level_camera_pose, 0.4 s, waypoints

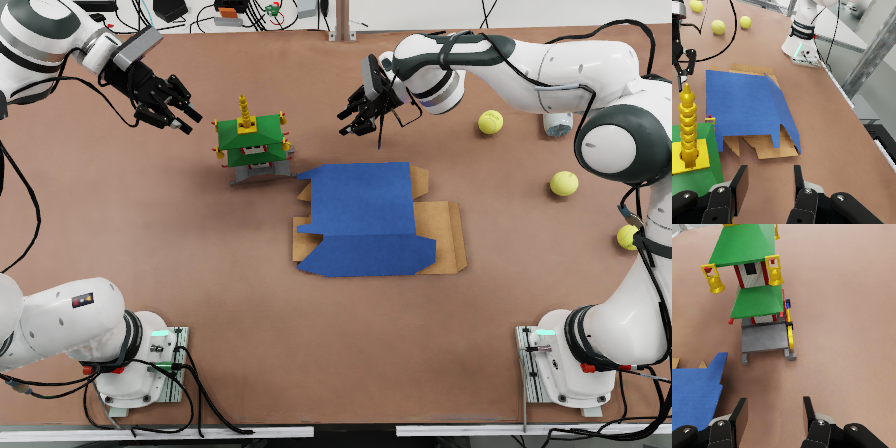R 5 912 630, -77 63 -13, -9 10 99, 51. L -319 718 501, 73 54 -41, -27 -33 -91, 42. Camera 1039, -1 94 35, 100 1 0
R501728407423563487491510599051 L420679375573554459473467409042

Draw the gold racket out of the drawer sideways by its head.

R474742409417555489487500599045 L415700376591541492496489401042
